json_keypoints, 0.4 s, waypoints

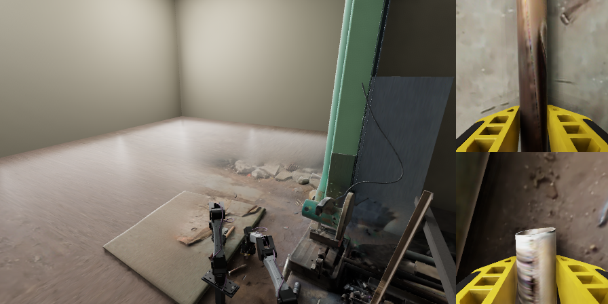R 404 273 18, 23 35 -91, 51 -84 -20, 35. L 325 442 73, 37 4 -93, 16 -99 3, 25. Camera -830 -450 1262, 77 55 -31, 58 -81 0
{"right": {"points": [376.5, 230.2, 127.1, 390.0, 295.6, 23.7, 418.0, 249.9, 12.9]}, "left": {"points": [280.0, 437.2, 184.6, 328.5, 419.2, 74.0, 321.2, 463.9, 72.8]}}

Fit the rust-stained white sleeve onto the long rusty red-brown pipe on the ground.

{"right": {"points": [376.7, 204.6, 168.3, 392.2, 264.5, 63.5, 411.4, 229.7, 54.3]}, "left": {"points": [312.4, 421.8, 222.5, 360.1, 406.7, 112.4, 354.7, 437.4, 110.3]}}
